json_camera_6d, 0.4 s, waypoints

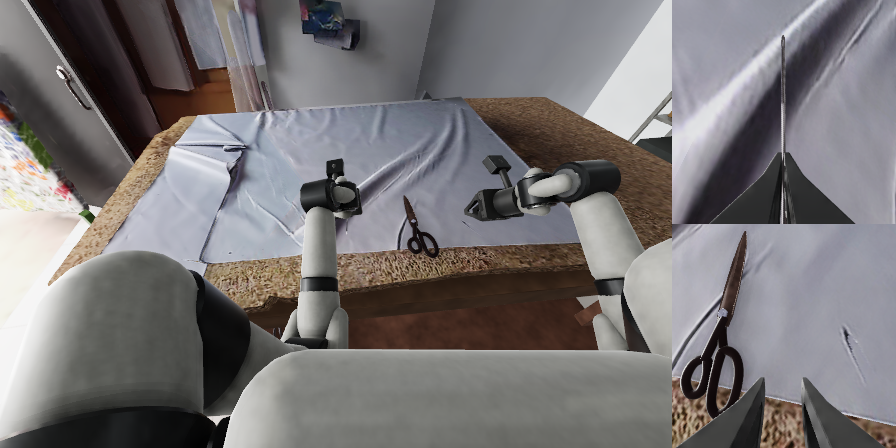R 343 -33 645, -25 15 96, 96 -6 26, 23. L 29 -48 710, 22 1 97, 97 -13 -22, 2. Base. Camera 551, 1 -70 -72
{"right": {"position": [0.343, -0.033, 0.645], "rotation": [-0.100, -0.987, 0.124, 0.963, -0.064, 0.263], "gripper": 0.023}, "left": {"position": [0.029, -0.048, 0.710], "rotation": [-0.124, -0.992, 0.040, 0.967, -0.129, -0.220], "gripper": 0.002}, "base": [0.000, 0.000, 0.000]}

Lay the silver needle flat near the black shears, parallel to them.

{"right": {"position": [0.343, -0.033, 0.645], "rotation": [-0.100, -0.987, 0.124, 0.963, -0.064, 0.263], "gripper": 0.024}, "left": {"position": [0.077, -0.049, 0.713], "rotation": [-0.171, -0.984, 0.045, 0.960, -0.177, -0.218], "gripper": 0.000}, "base": [0.000, 0.000, 0.000]}
